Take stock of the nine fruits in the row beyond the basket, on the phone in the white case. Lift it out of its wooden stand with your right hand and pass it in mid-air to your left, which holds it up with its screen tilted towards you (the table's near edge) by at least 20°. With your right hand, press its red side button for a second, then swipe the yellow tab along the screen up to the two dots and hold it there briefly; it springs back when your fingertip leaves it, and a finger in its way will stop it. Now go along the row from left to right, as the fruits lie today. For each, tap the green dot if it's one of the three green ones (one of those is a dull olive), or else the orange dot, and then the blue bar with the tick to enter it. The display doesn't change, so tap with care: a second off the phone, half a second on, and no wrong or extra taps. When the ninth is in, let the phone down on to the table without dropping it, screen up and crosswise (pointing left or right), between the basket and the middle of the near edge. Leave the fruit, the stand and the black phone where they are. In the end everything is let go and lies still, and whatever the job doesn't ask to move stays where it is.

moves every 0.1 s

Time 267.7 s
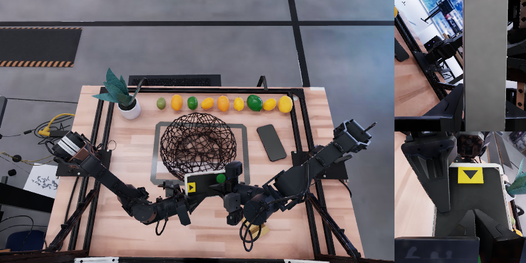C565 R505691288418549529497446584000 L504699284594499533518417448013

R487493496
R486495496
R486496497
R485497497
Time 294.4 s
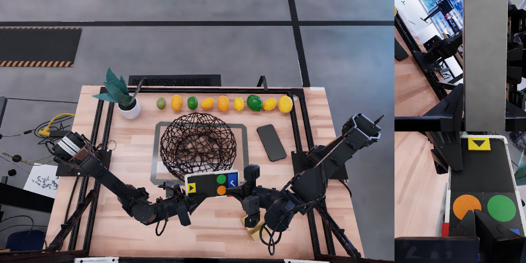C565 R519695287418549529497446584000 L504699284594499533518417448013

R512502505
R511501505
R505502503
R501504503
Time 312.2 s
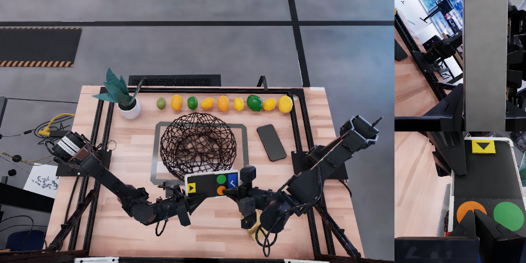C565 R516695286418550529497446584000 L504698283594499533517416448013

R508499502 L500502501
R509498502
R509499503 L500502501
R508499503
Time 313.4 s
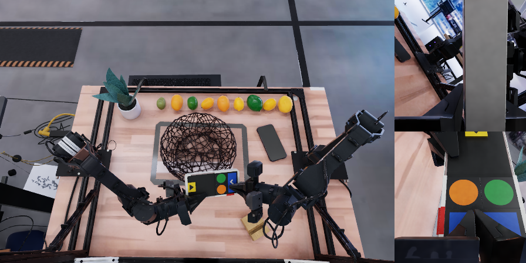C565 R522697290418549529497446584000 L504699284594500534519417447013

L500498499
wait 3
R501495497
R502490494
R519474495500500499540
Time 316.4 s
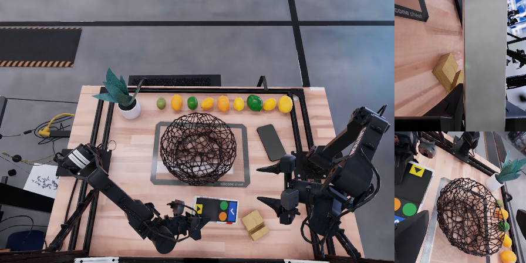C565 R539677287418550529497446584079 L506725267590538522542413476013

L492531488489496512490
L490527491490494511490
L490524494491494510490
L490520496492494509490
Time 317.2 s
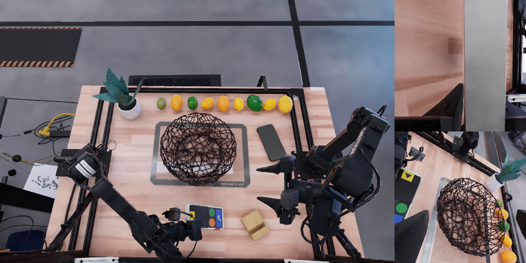C565 R539677287418550529497446584079 L500740263576560524563422498013

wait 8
L500502500
L500504500
L500505500
L500505500
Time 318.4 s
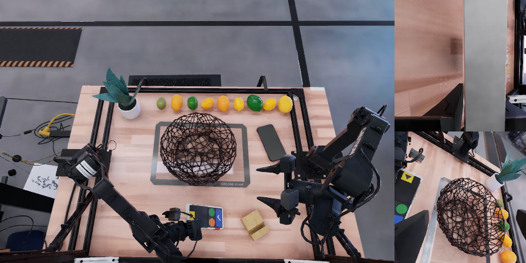C565 R539677287418550529497446584079 L500742264576560524563422498013

L500505500
L500505500
L500505500
L500504500
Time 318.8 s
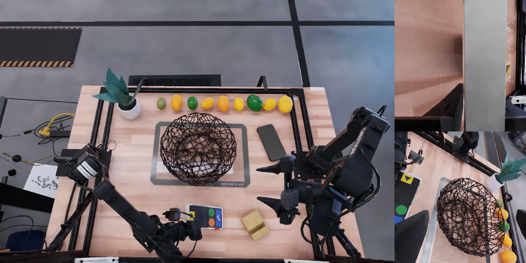C565 R539677287418550529497446584079 L500743264576560524562422498013

L500504500
L500506500
L500506500
L500506500
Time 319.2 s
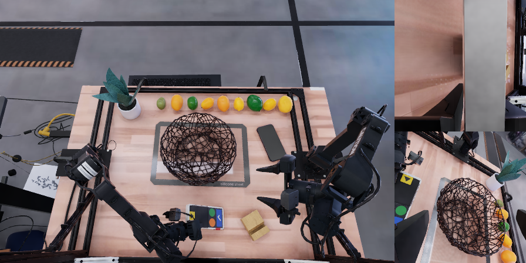C565 R539677287418550529497446584079 L500744264577559524561421499013

L500500500500500500490
L500500500
L499502500
hold
L499502500500500501540
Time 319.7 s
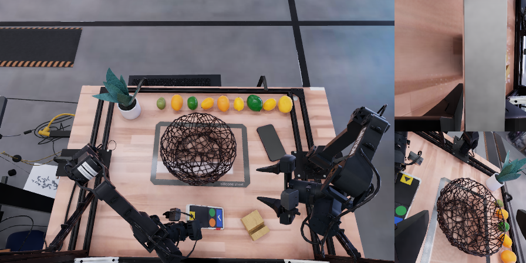C565 R539677287418550529497446584079 L500744264577559525561421499016

L498502500500500501540
L493506500500500500540
L489509499500500500540
L486511499500500500526
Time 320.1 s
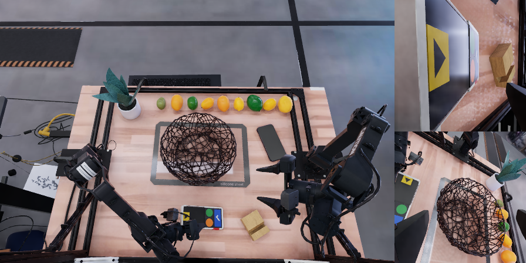C565 R539677287418550529497446584079 L497747264576560525562421499072

L485510500500500500513
L485509500
L485509499
L485508500
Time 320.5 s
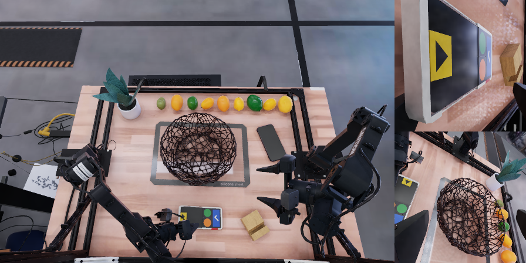C565 R539677287418550529497446584079 L491750264576559525562421498079

L484508500
L486505500
L487503500
L487502500
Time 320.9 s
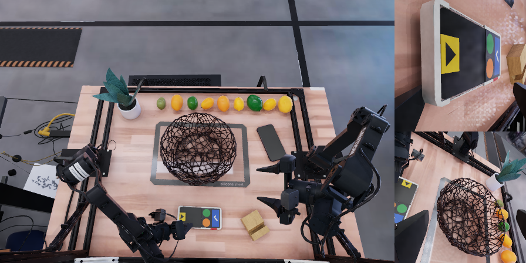C565 R539677287418550529497446584079 L485752264577559525562421498079

L487500500
L487499500
L487499499
L487495500
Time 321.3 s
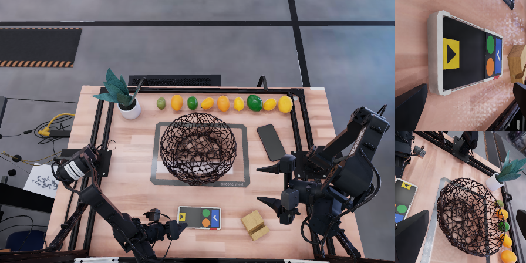C565 R539677287418550529497446584079 L481752264577559525561421499079

L485492501
L485480500
L485473500
L486463500
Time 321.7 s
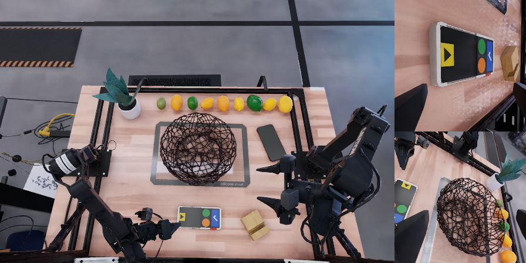C565 R539677287418550529497446584079 L475745264577559525561421498079

L487457500
L492473499
L498491500
hold
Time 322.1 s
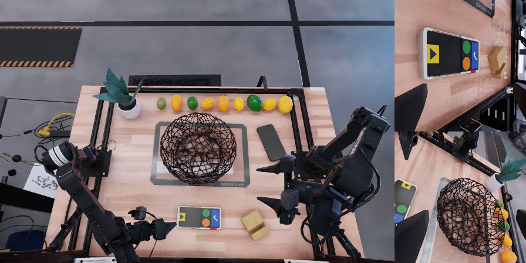C565 R539677287418550529497446584079 L472734264577559525561421499079

hold
hold
hold
hold
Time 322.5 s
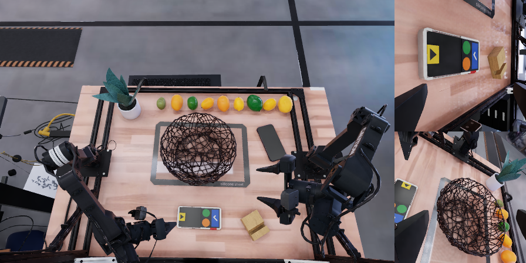C565 R539677287418550529497446584079 L472734264577559525561421499079

hold
hold
hold
hold
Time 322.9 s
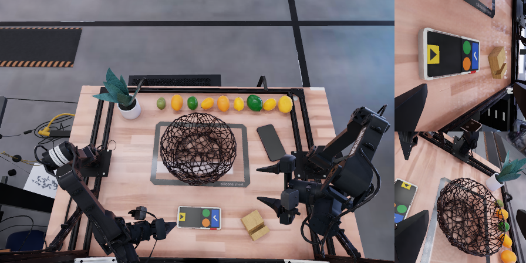C565 R539677287418550529497446584079 L472734264577559525561421499079

hold
hold
hold
hold
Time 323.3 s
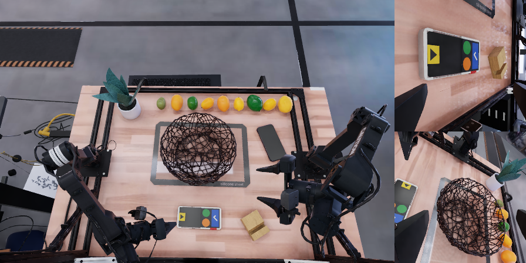C565 R539677287418550529497446584079 L472734264577559525561421499079

done
